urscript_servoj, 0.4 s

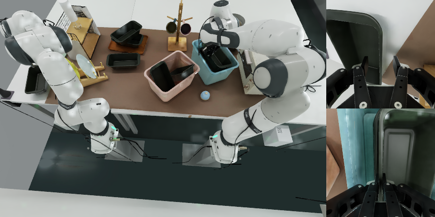R joints 14 -4 3 -123 -8 118 -4, 500 -272 170, 1 -10 -99, 45 -89 10, 9. L joints 17 24 24 -101 14 113 17, 380 885 89, -41 16 -90, 28 -91 -29, 49. Camera -272 -10 951, 41 3 -91, 8 -100 1
servoj([0.2444, -0.0663, 0.0549, -2.1478, -0.1397, 2.0591, -0.0662]) # right
rq_move(230) # right
servoj([0.2959, 0.4170, 0.4123, -1.7667, 0.2478, 1.9681, 0.2938]) # left
rq_move(112) # left

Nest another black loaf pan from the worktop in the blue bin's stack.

servoj([0.2450, -0.0379, 0.0612, -2.1589, -0.1732, 2.1131, -0.0169]) # right
rq_move(254) # right
